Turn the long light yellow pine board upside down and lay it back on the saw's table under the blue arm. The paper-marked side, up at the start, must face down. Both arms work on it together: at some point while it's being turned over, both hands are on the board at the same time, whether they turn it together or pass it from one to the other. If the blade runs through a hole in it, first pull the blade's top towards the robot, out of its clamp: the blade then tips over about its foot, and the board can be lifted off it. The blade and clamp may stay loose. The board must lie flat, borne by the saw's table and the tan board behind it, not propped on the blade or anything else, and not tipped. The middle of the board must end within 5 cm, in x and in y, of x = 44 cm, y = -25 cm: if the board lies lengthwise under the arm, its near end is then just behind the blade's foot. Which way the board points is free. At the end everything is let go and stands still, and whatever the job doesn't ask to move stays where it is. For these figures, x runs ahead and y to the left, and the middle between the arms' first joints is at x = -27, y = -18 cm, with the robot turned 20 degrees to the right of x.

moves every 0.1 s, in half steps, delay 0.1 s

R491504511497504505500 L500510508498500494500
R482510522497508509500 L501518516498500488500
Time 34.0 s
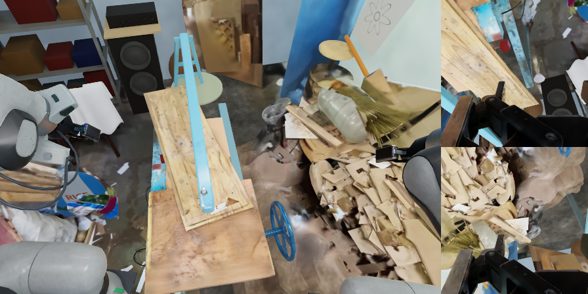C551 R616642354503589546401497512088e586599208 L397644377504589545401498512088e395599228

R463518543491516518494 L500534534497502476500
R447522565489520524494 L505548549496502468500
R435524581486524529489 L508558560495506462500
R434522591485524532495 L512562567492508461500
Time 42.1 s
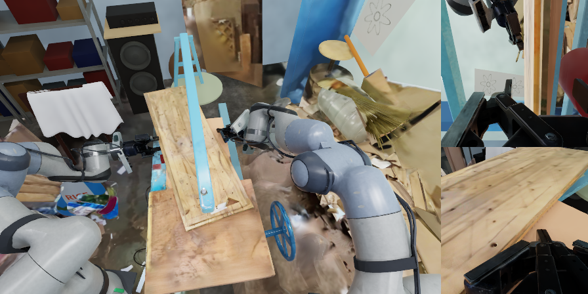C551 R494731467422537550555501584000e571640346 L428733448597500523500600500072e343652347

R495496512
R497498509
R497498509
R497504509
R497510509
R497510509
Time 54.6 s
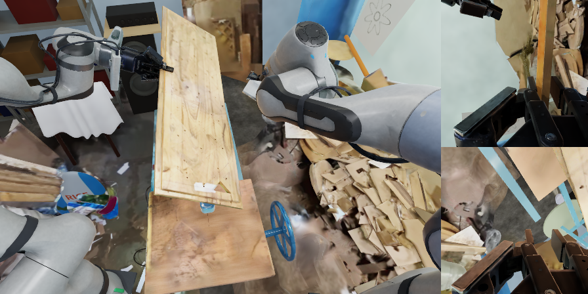C551 R530641419484587547414464536028e587573280 L458630440593538502462593504023e368587323

R525472444511484469509 L575414473501490516490
R525470440513482467509 L577420472501492525490
R524474442511484469509 L566428477503490522490
R524472440511482467506 L567436479503488529490
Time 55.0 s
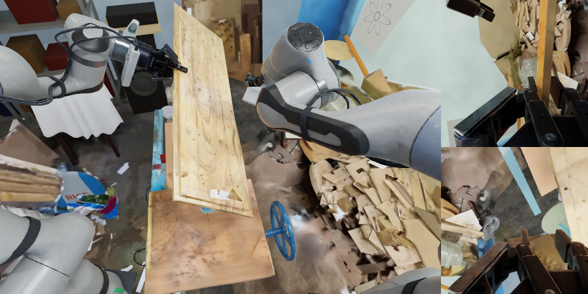C551 R531636414492585552406475525037e588572274 L472627433585552503448585504023e379580317

R523470439514480464505 L566440482503486530490
R524476449511482469505 L548442492505488522490
R520474444513482467505 L550446493506486525490
R517470440514478462506 L553448494507486529490
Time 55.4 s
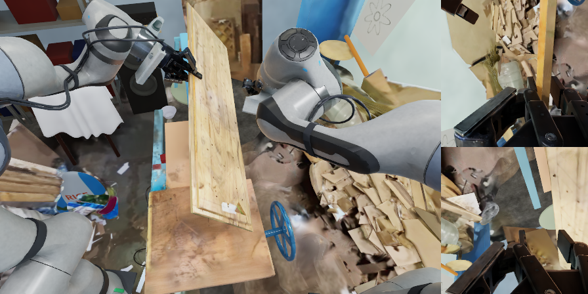C551 R530632408497582557402487514043e589572267 L483629426573568504432573503023e393576312

R507466433516476457511 L553450494506484534490
R496462426518474457506 L557450495507482537490
R479464425518476457511 L552450499507482536490
R469466426519478459505 L545452503508482533490
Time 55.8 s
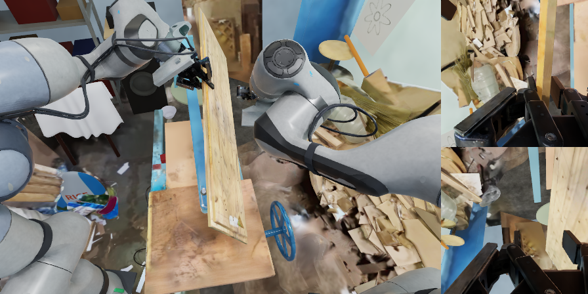C551 R526627402503577563400502502054e590572262 L491634421557582506418557501023e403574308

R472472437515484466505 L530448510508484527490
R466478450513488473500 L521450514508484525490
R465482461510494478500 L514448519508486520479
R465484469507496483500 L511446522508486519481
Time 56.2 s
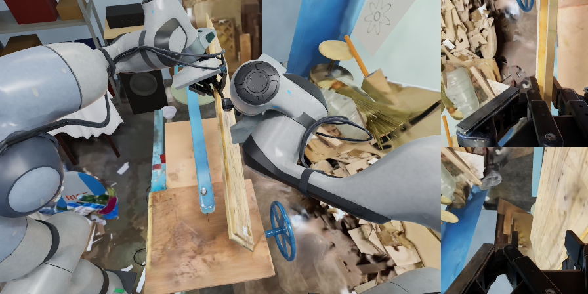C551 R517624393507572569402517491059e590573257 L498638417540591507409541498018e415575306

R468482476507500487500 L508444525509488514483
R477482488508502491500 L503440529509488510484
R482484497506504494500 L501438529511490507484
R484488503505506494500 L497436530510490505490
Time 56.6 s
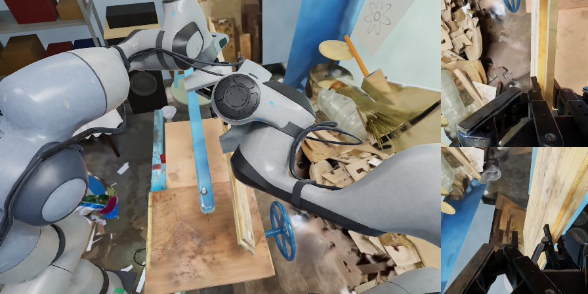C551 R510622388507570571404523487059e588573256 L501642415529595508405530495016e423577305

R485492505503508495500 L495434531509490503490
R485492507503508497500 L494432529509490501490
R486492509503506497500 L495432531509490501490
R488492508503506497500 L493432531509490501490
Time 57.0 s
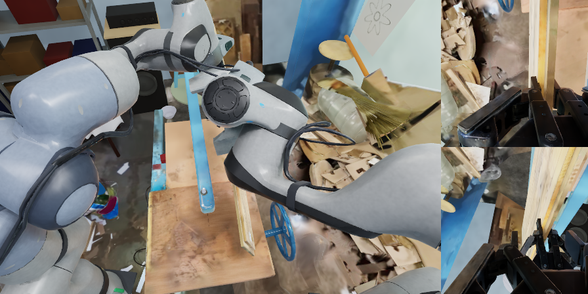C551 R507622387508570571404524487059e587573257 L502643414526596508404526494015e426578304

R488492508503506497500 L493434531509490503490
R490492507503508497500 L493434531509492501490
R494492508503508497500 L491432532511492501490
R500492508504508499500 L492428534510492499490
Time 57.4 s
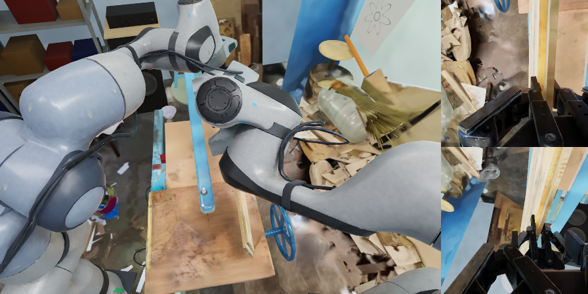C551 R504622386508570571404524487059e587573258 L503644414522597508403523494015e429578304

R505492509504508499500 L490426535510492497490
R507492510504506499500 L488426535509492495490
R507492510503506497500 L488426535509492495490
R507492510503506497500 L489426533509492495490
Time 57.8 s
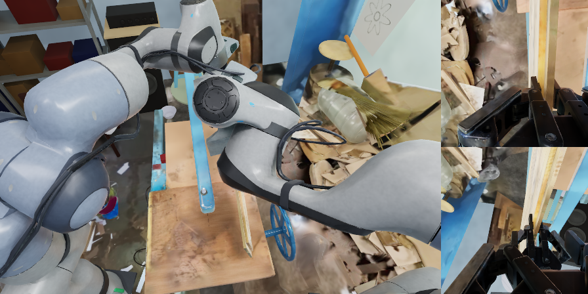C551 R504622386508570571404524487059e586572259 L503644414521597508403522493015e430579304

R507492510503506497500 L489426533509492495490
R507492510503506497500 L491426532509494495490
R507492510503506497500 L491428532509494495490
R504494507504506499500 L489428533509494495490
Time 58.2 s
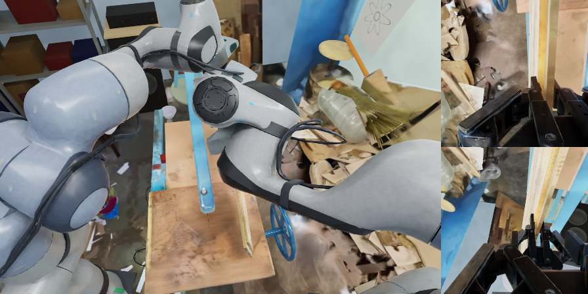C551 R505622387510569571404525488059e586572259 L503644414521597508403522493015e430579304

R501498504 L489428533511492495490
L489428533511492495490
L489428533511492495490
L489428533511494495490
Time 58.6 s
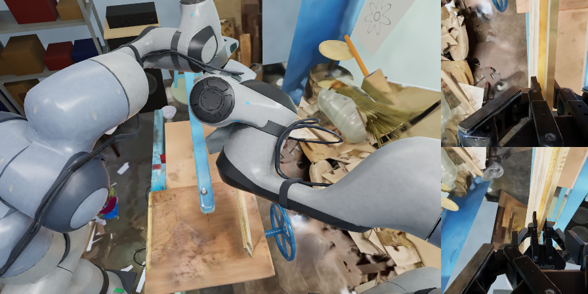C551 R505621388511569572404525490059e586572260 L503644414521597508403522493015e430579304

L489428533511494495490
L492432530508494493490
L493442523506496494490
L491450519505496494490
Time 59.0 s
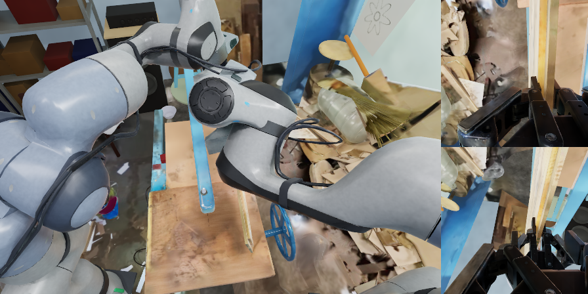C551 R505621387511568572404525490059e586572260 L502641416521597510403522492015e430579304

L493454517505496494490
L492454515505496494490
L492454515505496494490
L492454515505496494490
L492454515505496494490
L492454515505496494490
L494456514505498494490
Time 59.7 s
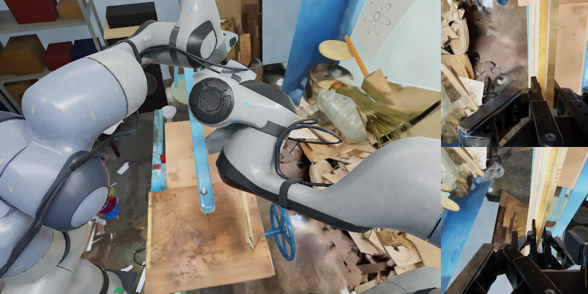C551 R505621387511568572404525491059e586572260 L502640417521597511403522492015e429579304

L494464508
L498478501
L500492494
L503498491
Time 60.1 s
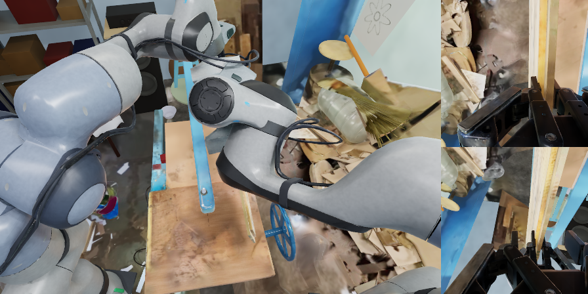C551 R505621387511568572404525491059e586572260 L501635419523596514403524491015e428578305

L503500491
L504500492
L504498492
L502498493
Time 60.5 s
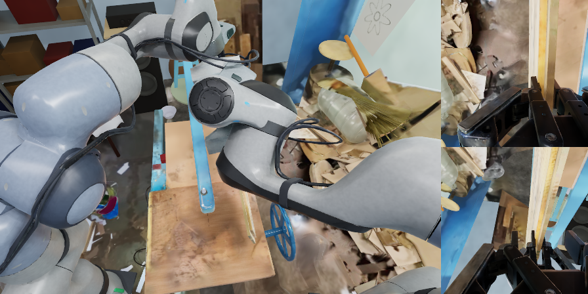C551 R505621387511568572404525491059e586572260 L501635419522596514403524491015e428578305

L502498493
R494520521 L502498493
R485540540 L502498493
R476562558 L502498493
R477576574 L502498493
R484578584 L503498495
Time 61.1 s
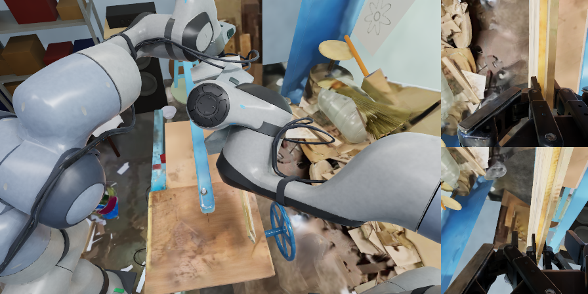C551 R504626391513568573404527492059e584572264 L501635419523596514403524491015e428578305

R492568582 L501500496
R495546564499498504486
R493526544499498504486 L499504498
R491508524499498504460 L500506500
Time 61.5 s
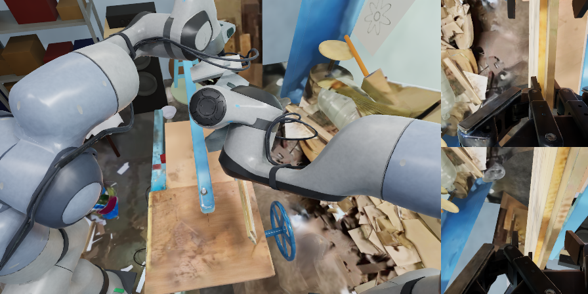C551 R504636401513569572404527491052e581573273 L501635418523596513403525492015e427578305

R490498514501498504460 L500506500
R492496509501498504460 L500506500
R494498508501498504473 L500506500
R496498508501498504485 L500506500
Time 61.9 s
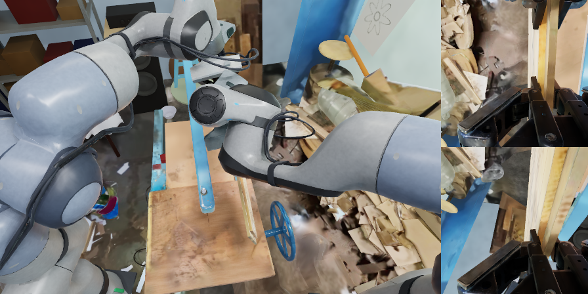C551 R504637402512569572404526491016e581573275 L501634418523596513403525491015e427578305

R496498508501498502485 L500506500
R496498508501498502485 L500506500
R496498508 L500506500
R496498508 L500506500
R496498508 L500506500
R496498508 L500506500
R500488500490498501490 L503516491487500498490
R503476491477498499490 L507526481475500495490
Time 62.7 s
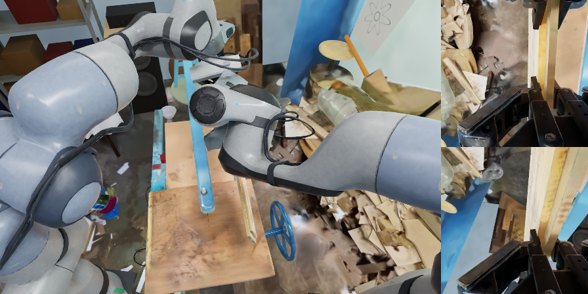C551 R503637402512569571404526491016e581573275 L501635418523596513403525491015e427578305

R506464479461498495490 L512534471460500493490
R511454476456500493490 L515536466452502494490
R509454487465500494490 L516532476464506499490
R508456493469500495490 L516538483467506502490
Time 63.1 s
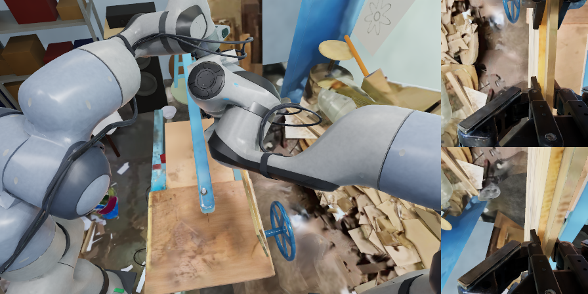C551 R504636398513580559405526486016e580573276 L501637414529596496405528484015e429580308

R507458496470500497490 L514544485471506503490
R506458494470500497490 L513548481470506503490
R503458495475498499490 L510548484474506504490
R501456497479498498490 L508548485474506504490
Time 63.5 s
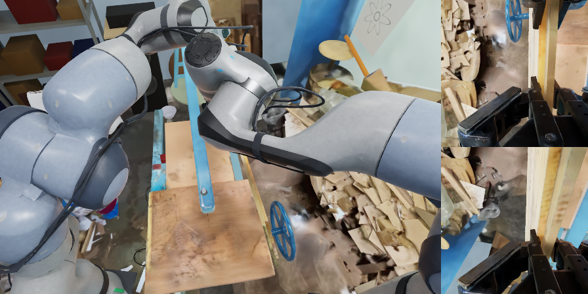C551 R505634395517588545405527483016e579574280 L503638411531593483406528481015e434583314

R501456496479496500490 L505550484473506502490
R501454496479496498490 L507552481471506503490
R500452494479496498490 L507554481471506503490
R499454498485496500490 L504550486478506503490
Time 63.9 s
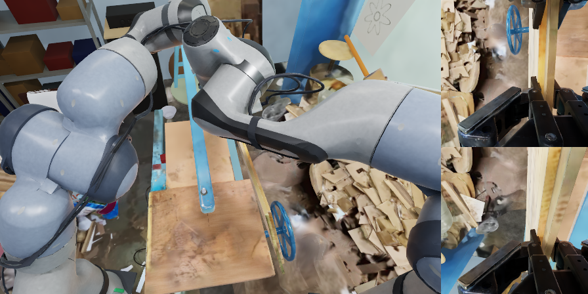C551 R506633394519592535405527481016e577575284 L504638409533591474406528479015e436586317

R497456503490494503490 L501550491485506505490
R495458504497494503490 L500548494489504505490
R496458501499494503490 L501548491489504505490
R498458501499494503490 L501546491489504505490
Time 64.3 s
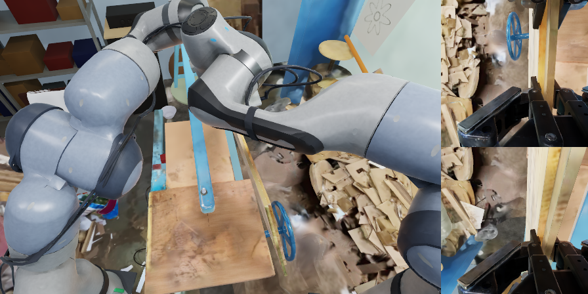C551 R506633394519593532405526481016e577575286 L504639409533590472406527478015e437587319

R498458501499494503490 L501546491489504505490
R498458501499494503490 L501546491489504505490
R498458501499494503490 L501548491489504505490
R498458501499494503490 L501546491489504505540
R497460503499494503490 L500544494491504505540
R495462506501494504490 L495538516494502494540
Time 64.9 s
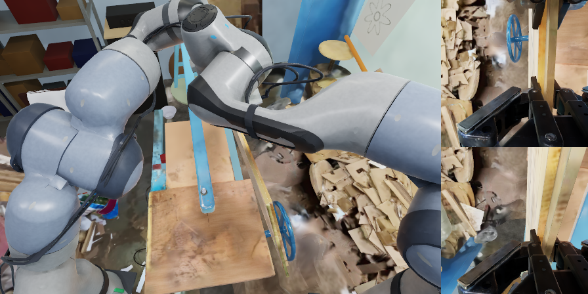C551 R506632394519593531406526480016e577575286 L504638408533590470406527478021e437587319

R494472500 L490534543497498484535
R502484499502500506490 L478518563500494479523
R510490499499502509490 L467504577501492477511
R523494506498504515490 L467488575501494483500
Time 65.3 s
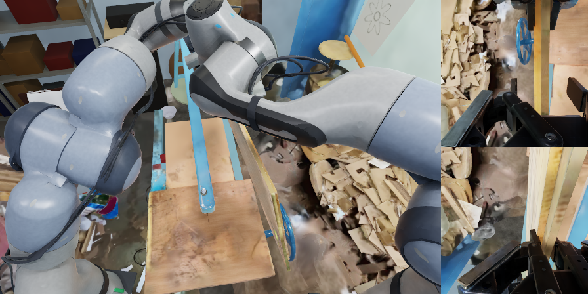C551 R507629396517594531405524479016e577575287 L504635412542586470410536477061e435587321

R534492515498504521490 L469476568500496487500
R539490519501504523490 L473476556500498492500
R554490525503506529490 L462484547500502500500
R564494524502508533490 L452494540502502508500
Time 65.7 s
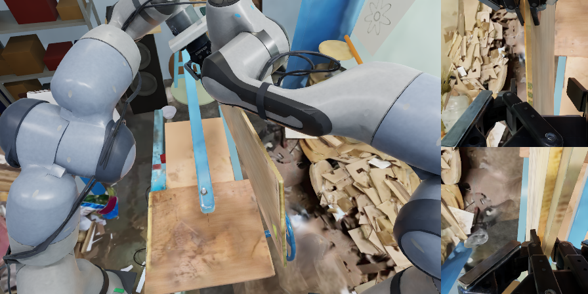C551 R512629402507596526403512481016e579575288 L497621420552581474415547476061e431587325

R562496517501508531490 L452508536502502512500
R563500514501510531490 L439528525505504515500
R559504513502512533490 L424546517508504520500
R550506512500512535490 L413558510511506524500
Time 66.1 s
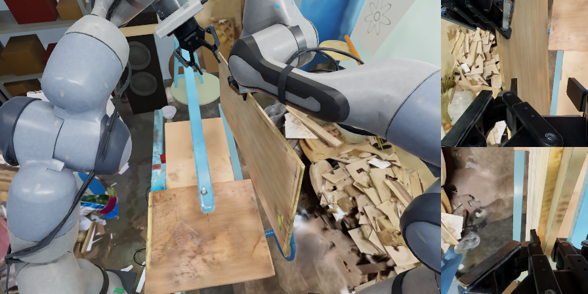C551 R520630408495597524401499483016e582575287 L490614422551583476414547478061e428587327

R546510515501512537490 L403558498512506526500e477470459
R548512519502514539490 L402554486511506522500e462458445
R543512518502514539490 L404552481510506518500
R542514521502516539490 L406556474509508516505
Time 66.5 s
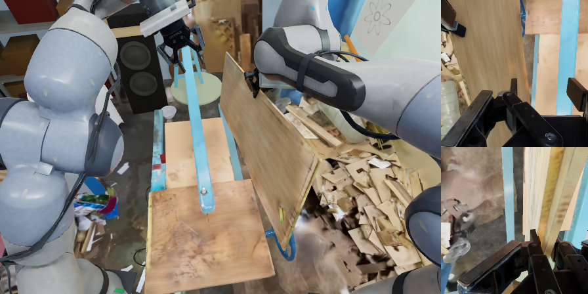C551 R529633414480595522402483487016e585574286 L476615424540590484409537483061e425584323

R540514521502516541490 L408560472511508515505
R536516520502516539490 L412564473511508515505
R534522523502516541490 L411564469509510516500
R528524529503518543490 L410566467509510516500
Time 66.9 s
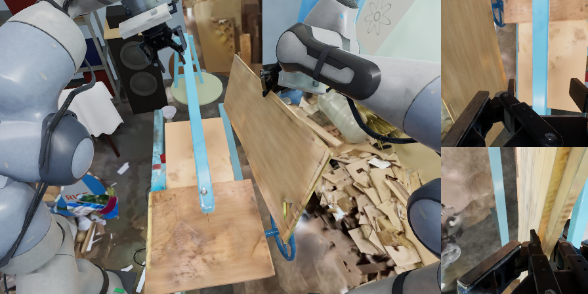C551 R538638420464591523407465492016e587574288 L460615422531595492405530487066e414577314

R523526533501518544490 L415564468509512516500
R521532535501518544490 L417562467510512514500
R520536538499518544490 L420560466510510514500
R518536538498518542490 L429558465510510514500
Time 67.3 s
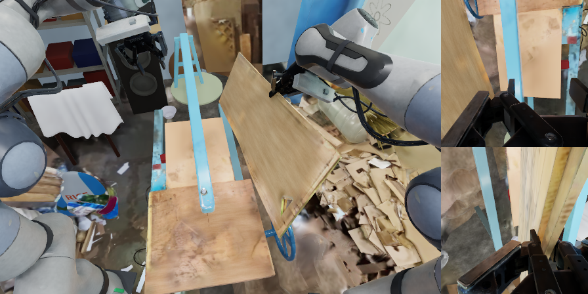C551 R544644425452584524413451494016e589575291 L445616420523597499403523492066e402574308

R519542540499520544490 L441554464510508512500
R517546543498520549490 L450552467508508512500
R512540538499520544490 L462552472505506511500e441504464
R510544539497520545490 L483550480503504510500
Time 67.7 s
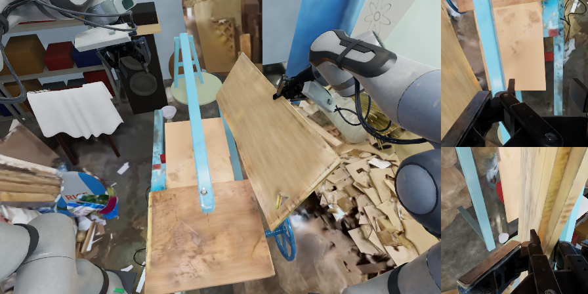C551 R549653432439574527422437496016e590578298 L433617417519598504402519497066e388574302

R508546539498520547490 L498550486500502508500
R503540537496518547490 L508552491499502509500
R502544539496518547490 L511552495499502509500
R498544540494516550490 L509550495499502509500
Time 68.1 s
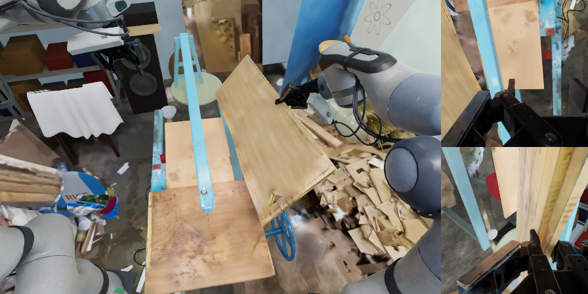C551 R553665439429564531433426498016e592582307 L431617416519598506402519498066e383574299

R494542542495514552490 L507548496497500509500
R492542542496512554490 L506548494497500509500
R490542543496512554490 L506548494497500509500
R488542543494512556481 L506548494497500509500
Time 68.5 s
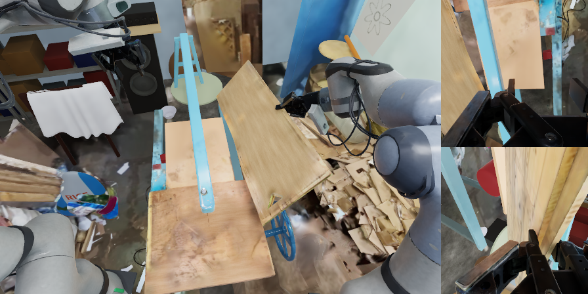C551 R556678445422552534444417499020e595589318 L431618416519598506402519498066e384574299

R484514530493510546480 L506548494497500509500
R479514527496508547478 L506548494497502509500
R477514528496508549477 L507542496498502507500
R479530527494508550481 L506530498
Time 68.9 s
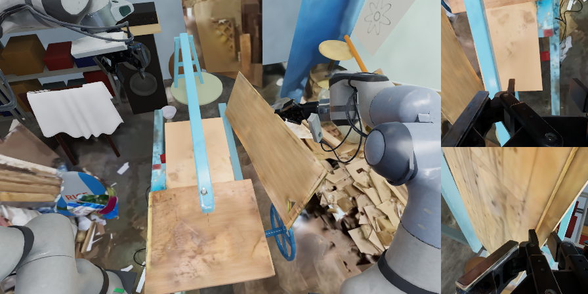C551 R557686452415538537459409498013e598597327 L431621415517598505401517498066e384574299

R500500500500500500493 L500500500500500500500
R500500500500500500500 L500500500
R493494490
R489512478490502501500
